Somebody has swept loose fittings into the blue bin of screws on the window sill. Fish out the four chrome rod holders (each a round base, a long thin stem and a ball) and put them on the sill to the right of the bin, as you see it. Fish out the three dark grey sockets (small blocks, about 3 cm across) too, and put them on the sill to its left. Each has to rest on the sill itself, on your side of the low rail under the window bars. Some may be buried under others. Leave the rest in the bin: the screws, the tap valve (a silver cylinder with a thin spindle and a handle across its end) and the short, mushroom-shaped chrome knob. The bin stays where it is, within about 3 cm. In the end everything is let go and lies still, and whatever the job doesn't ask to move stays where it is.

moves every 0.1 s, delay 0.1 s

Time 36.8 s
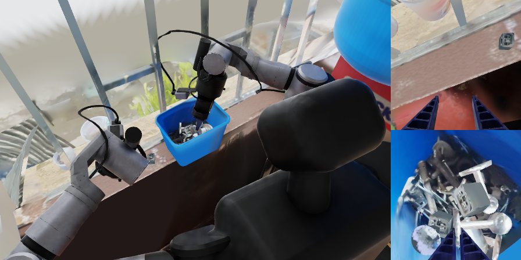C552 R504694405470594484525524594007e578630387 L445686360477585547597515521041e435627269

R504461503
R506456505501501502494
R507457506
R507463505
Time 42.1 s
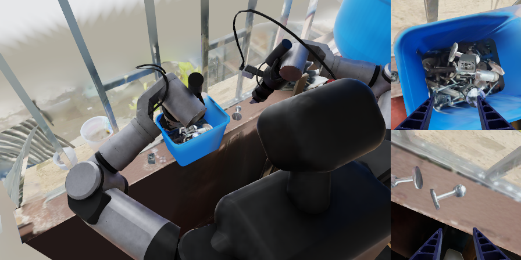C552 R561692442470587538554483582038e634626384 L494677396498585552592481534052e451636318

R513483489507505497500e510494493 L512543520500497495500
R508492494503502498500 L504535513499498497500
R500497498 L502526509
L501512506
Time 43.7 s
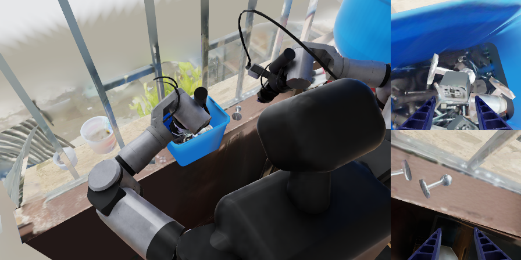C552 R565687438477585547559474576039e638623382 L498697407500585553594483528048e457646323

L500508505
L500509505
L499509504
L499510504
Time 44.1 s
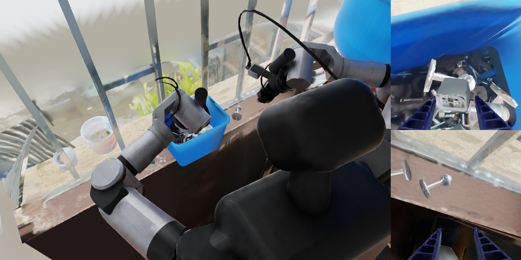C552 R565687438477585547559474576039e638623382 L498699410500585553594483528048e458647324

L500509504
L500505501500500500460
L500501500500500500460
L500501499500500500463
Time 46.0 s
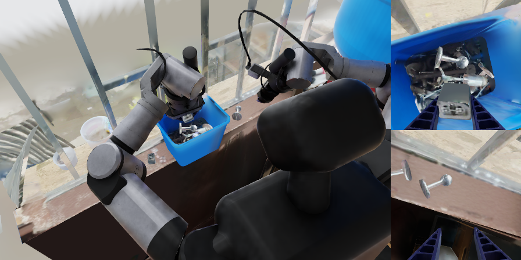C552 R565687438477585547559474576039e638623382 L497675403505592539594482530037e460633327

L499491500
L500498500
L500498500
L501498500
L501498500
L501498501
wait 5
L489498491500501502490
L479497483499503504490
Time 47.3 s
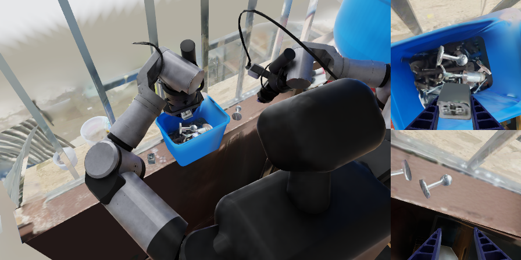C552 R565687438477585547559474576039e638623382 L495671401505592539594483529036e459630326

L463498476499506507490
L454499473499509510490e472487468
L447508474498511513490e474487466
L446517477497513515490
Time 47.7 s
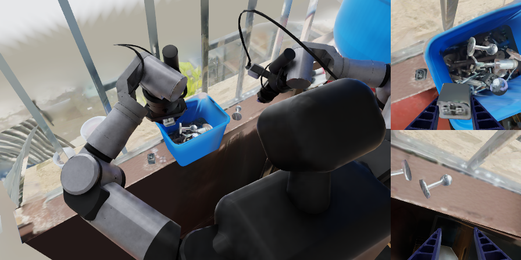C552 R565687438477585547559474576039e638623382 L479670392498592538598495519036e450627317

L451530476493514514490
L455537477491514513490
L460544478489514512490
L463548478487514510490
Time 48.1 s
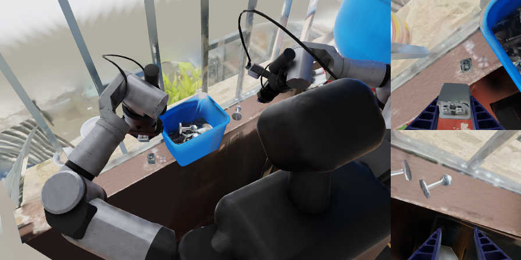C552 R565687438477585547559474576039e638623382 L459682383486594531599516496036e444629307

L469553481486513508490
L471555484486512507490
L481553490488510504490
L487549495491506503490
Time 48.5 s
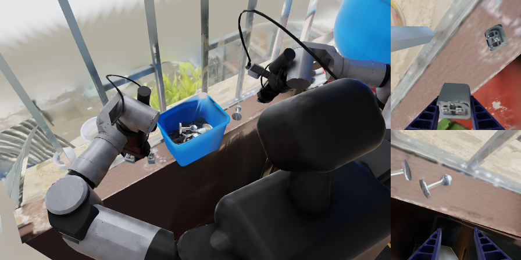C552 R565687438477585547559474576039e638623382 L446703377480596516593525471036e443635306

L494537499495503502490
L498528500497501501490
L498518501
L499513499
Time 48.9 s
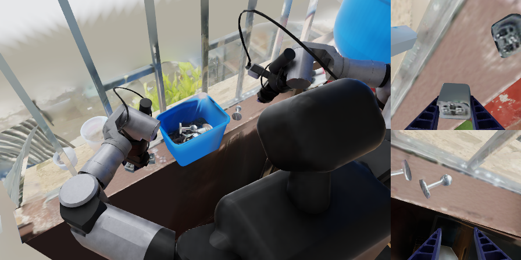C552 R565687438477585547559474576039e638623382 L444716377478597511591525466036e445641309

L499506499
L500503499
L499502499
L499502499
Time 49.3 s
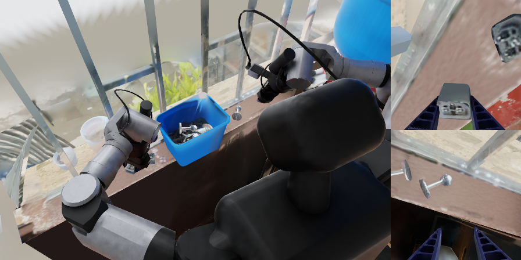C552 R565687438477585547559474576039e638623382 L444718377478597511591525466036e446642310

L499502499
L499502499
L499502499
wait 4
R489494493499503502500 L500500500500500500522
R477489487498505503500 L500500500500500500522
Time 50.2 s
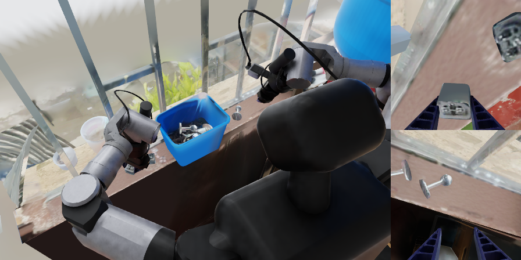C552 R565686438477585547561474575039e637623383 L444719377478597511591525466037e446642310

R460482480498508505495 L500500500500500500518
R451479475497513506495
R446478472496515508488 L501488497
R446480472495518509490 L503477495501500500500
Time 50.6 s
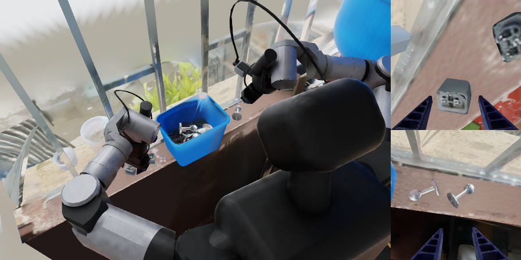C552 R548680429479586547574483565033e623624388 L444718376478597510591525465057e445641309

R445485471495520510487 L504464492509495499500
R444490471495520510491 L504459487515491498500
R444500474494520509495 L503460481519490498485
R444507476495520509500 L505462478522490498485
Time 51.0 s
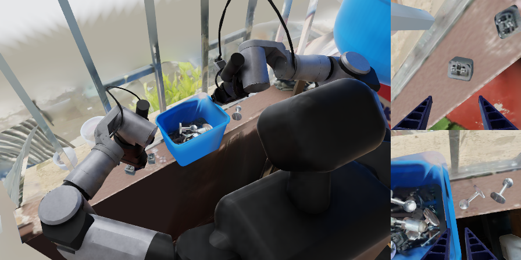C552 R524675416480586546592501539019e599624391 L444704371477595523594527479054e440634297

R445517479495519508500 L503464476520491497490
R446524481495517507500 L503466476517492497500
R455529488497514506500e458507485 L502475481511495498500e501480460
R462532493498511504500e466508485 L503483486506498498500e503485473
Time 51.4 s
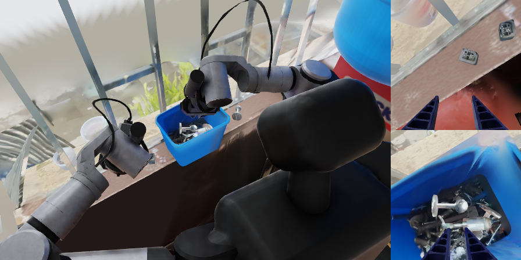C552 R501683407481587545598515513018e577628387 L444690362476586544596526501041e436624275

R476527502499506501500 L502491493503498499500
R486522504 L500496498
R496512505
R500505501
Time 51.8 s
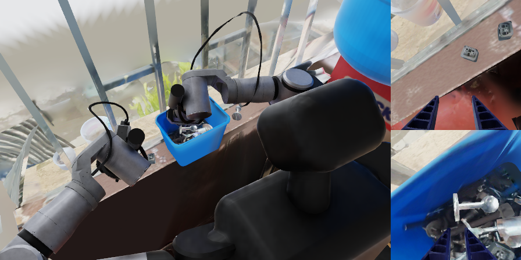C552 R491692407482587545598517505018e568631382 L444687359476585547597525504041e436621269

hold
hold
R499504503
R499507505
R499509505
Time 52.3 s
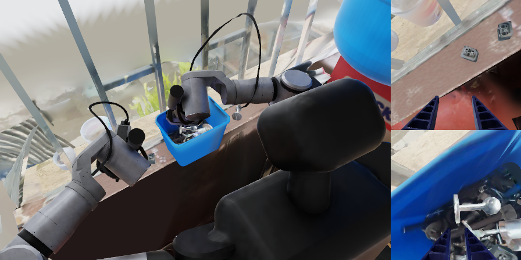C552 R491693408482587545598517505018e567631382 L445687360476585547597525504041e436621269

R499506504
R499506503
R499508504
R499510504
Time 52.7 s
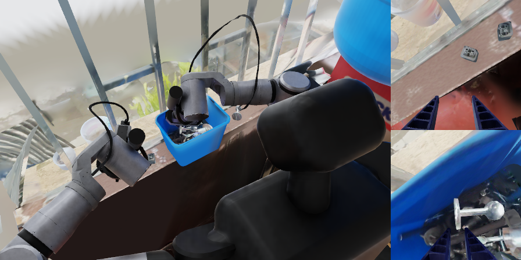C552 R490696409482587545598517505018e567633382 L445686360476585547597525504041e436621269

R499509505
R499509505
R500509505
R499510504
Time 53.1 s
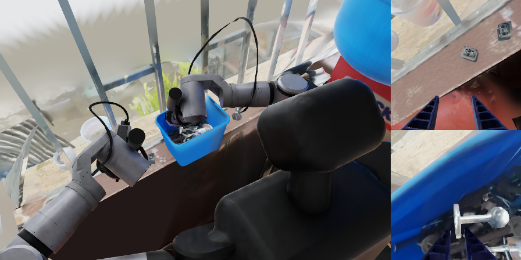C552 R489699411482587545598517505018e566634381 L445686360476585547597525504041e436621269

R499507503
R500504501500500500482
R501501501500500500482
R501501500500500500494
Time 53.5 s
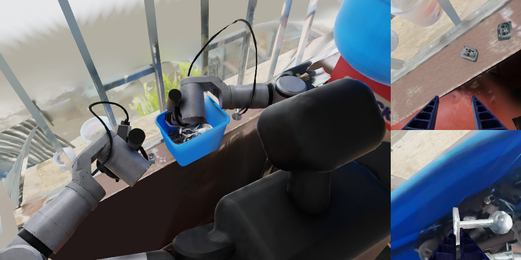C552 R489701412482587545598517505007e566635381 L445686360476585547597525504041e436621269

R501501500500500500494
R501501500500500499494
hold
hold
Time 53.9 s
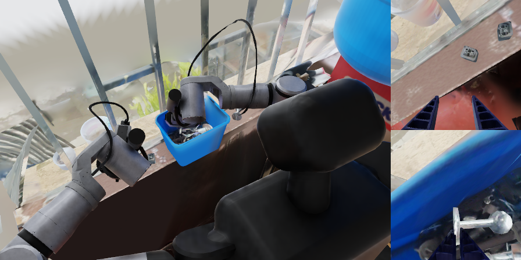C552 R489701412482587545598517505007e566635381 L445686360476585547597525504041e436621269

hold
hold
R501491500
R501481500
R501464498498501501494
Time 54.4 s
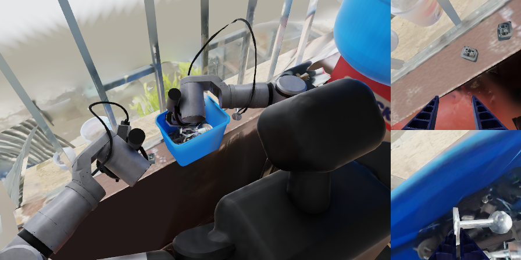C552 R490700412483588545599516505007e566634381 L445686360476585547597525504041e436621269

R502453496495501502494
R504448494491502502494
R507449493488503502494
R506455494490503503494
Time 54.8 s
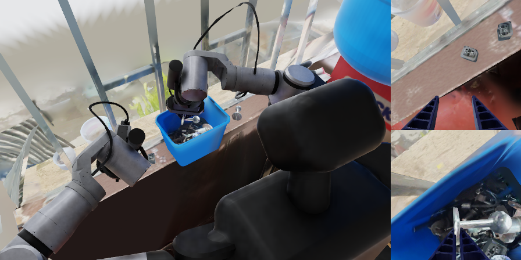C552 R492682409484592535598517501007e566626381 L445686360476585547597525504041e436621269

R505462495493503502494
R502479497496501501494
R499492500
R499498500
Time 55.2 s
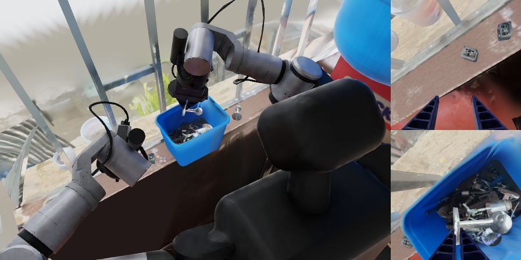C552 R494670408483594528598519496007e566619380 L445686360476585547597525504041e436621269

R499498499
R499498499
R499498499
hold
hold
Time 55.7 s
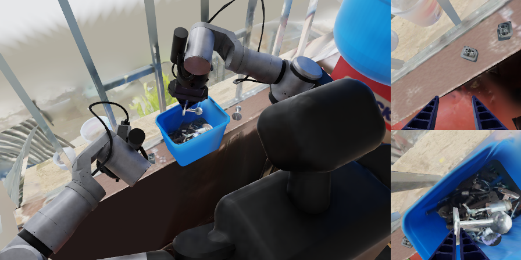C552 R494670408482595527598519496007e567619381 L445686360476585547597525504041e436621269

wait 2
R513497506501501500494
R527493511
R541491524502503501494
R548490532502504501494
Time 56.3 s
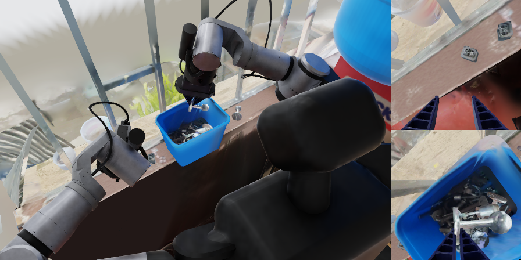C552 R501668412482594529598520495007e574618384 L445686360476585547597525504041e436621269

R550498539502505501494e546496515
R548505542503506501494e544498511
R550517542503507499494
R548524539502506500494
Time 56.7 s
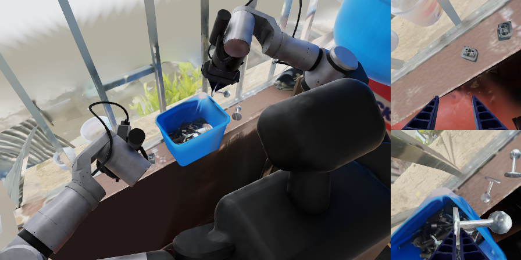C552 R522667428483593534597522488007e593618390 L445686360476585547597525504041e436621269

R548531535501506500494
R548534532500506499494
R546539529500506499494
R545543529500506499494
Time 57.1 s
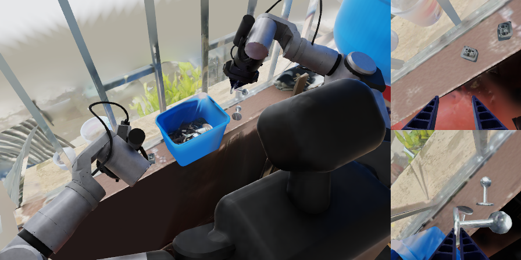C552 R541679443486592537595523480007e607624391 L445686360476585547597525504041e436621269

R542548526499504499494
R539551526499504499494
R530551522500503499494
R522550518
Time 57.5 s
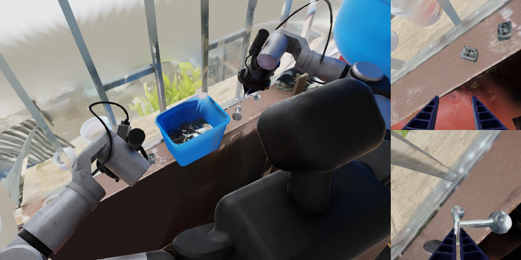C552 R557698454488592538594523475007e616632391 L445686360476585547597525504041e436621269

R512540511
R507531507e494519499
R502519504e495515499
R501512500
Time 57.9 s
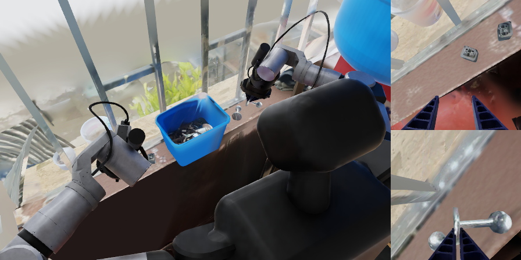C552 R561713459489592538594522475007e616640390 L445686360476585547597525504041e436621269

R501504501
R501502500
hold
hold
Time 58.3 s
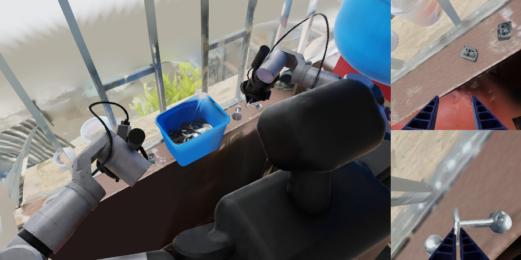C552 R561715459489592538594522474007e615641390 L445686360476585547597525504041e436621270

R500501500500500500522 L512496508500499498500
R500501500500500500522 L523491515499497496500
R501501500500500500516 L537483525497494492500
L546479531496490489500
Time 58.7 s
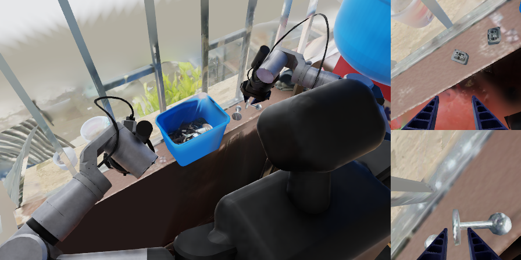C552 R561715459489592538594522474026e616641390 L452685363479587544598520507041e437624279

R503485495501497499500 L549477536495488488506
R505470490502494499500 L549478535493487487506
R509459484506483497507 L549481536493485486506
R512456478510472494507 L550485536492484487500
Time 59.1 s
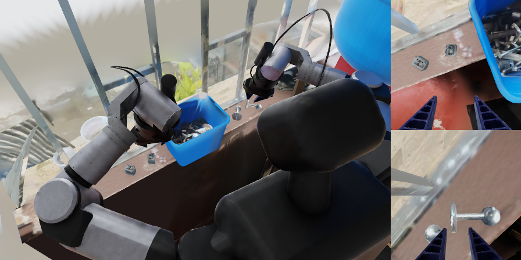C552 R563707456487591539596521483029e622637389 L473676377489594532597503524047e444627307

R515460474511470493509 L552496533491485488500
R515464472511470493507 L553504531492486489500e542489541
R513472476509479494500 L546515524493489492500e535492530
R510479481506487496500 L538521520495491495500
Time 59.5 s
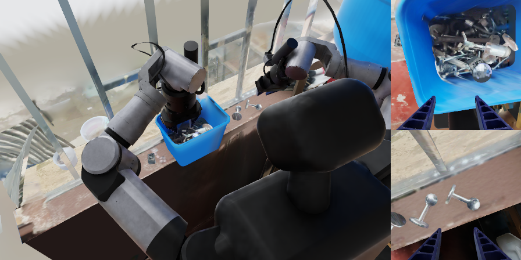C552 R570690446479586546596510526039e638627383 L496676390501598520589491544049e460625327

R504490490502493498500 L524524511497495497500
R501498498e503503499 L512521507
L503513503e503498502
L501505501e501494500
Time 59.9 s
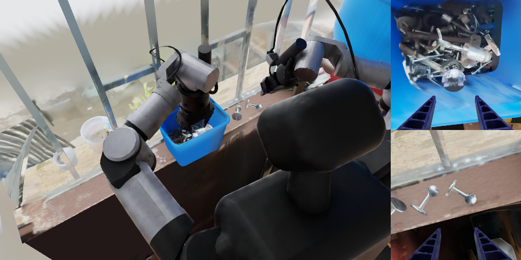C552 R572686443477585547594507534040e642624380 L506684394504599516586489550049e467627333

L497499502
hold
hold
L498505501499498501500
L498508501499498502500
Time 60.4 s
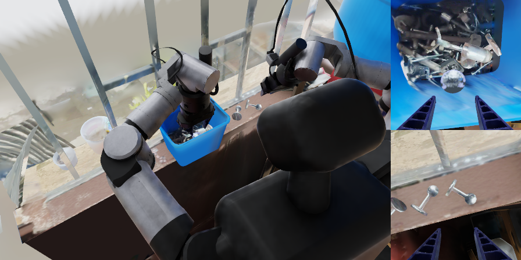C552 R572687443477585547594507534040e642625380 L505685394503599516586489550049e468626333

L499510500499499502500
L500506500
L500507501e500494499
L500510502e500495499
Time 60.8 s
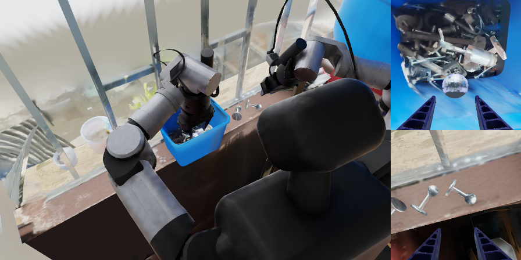C552 R572687443477585547594507534040e642625380 L505688394501599515585491552049e468627333

L497509502
L499510501
L499511501
L500511501
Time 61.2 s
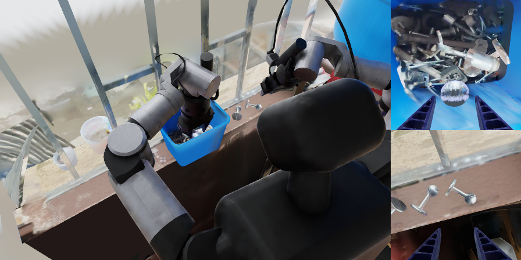C552 R572687443477585547594507534040e642625380 L505691395501599515585491552049e468626333

L500511501
L500507500500500500460
L500503499500500500460
L501501500500500500466
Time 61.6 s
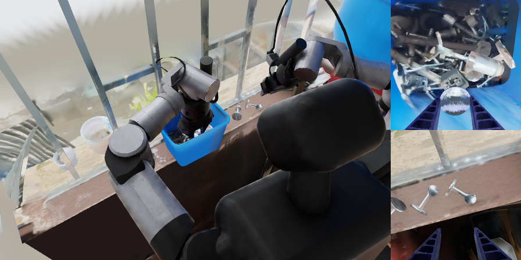C552 R572687443477585547594507534040e642625380 L505694396501599515585491552036e468628333

L500501500500500500466
L500501500500500500466
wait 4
L497492500499496500490
L494482501499493500490
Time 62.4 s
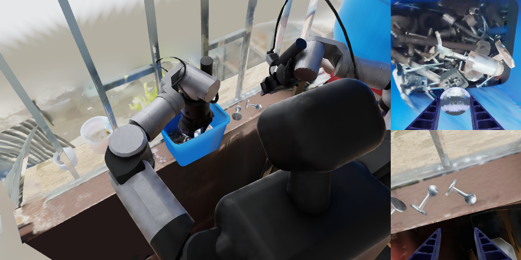C552 R572687443477585547594507534040e642625380 L505694395501599515584491553035e469627333

L487477503498483500490
L480478503497473500490
L477487503497470500490
L478495503497470501490
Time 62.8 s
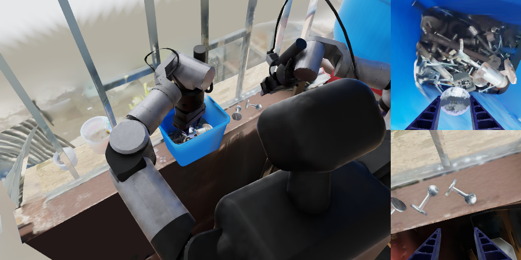C552 R572687443477585547594507534040e642625380 L498687396497599511564494576035e470624334

L479504502497470501490
L481509503497470502490e507496503
L483517502497470502490e509500505
L485521503498471503490
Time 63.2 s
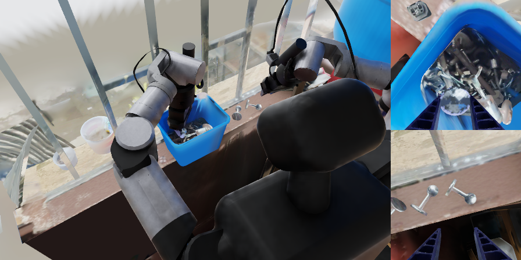C552 R572687443477585547594507534040e642625380 L490690397492600503523499597035e472623335

L491523501498480502490
L496522500499488502490
L498512500500494501490
L500503500
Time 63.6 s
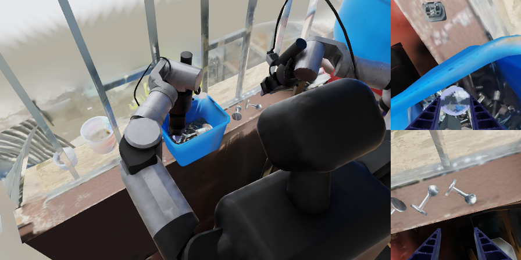C552 R572687443477585547594507534040e642625380 L487698398488599499497501600035e475627336

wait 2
L500500500
L500501500
L500503500
L500503500
L500503500
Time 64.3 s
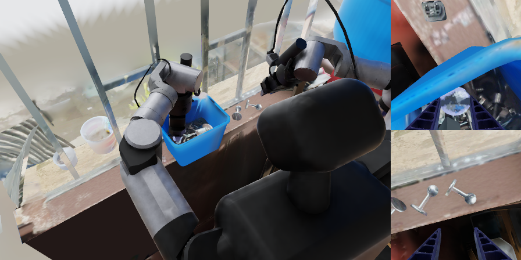C552 R572687443477585547594507534040e642625380 L487699398488599499496501600035e474627336

L500504500
L500504499
L500503499
L500503500
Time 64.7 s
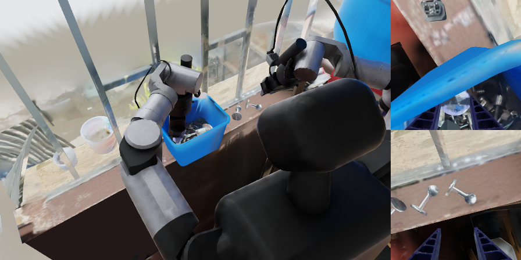C552 R572687443477585547594507534040e642625380 L487701398488599499496501600035e474628337

L500504500e501496500
L500504500e501495500
L497501501
hold
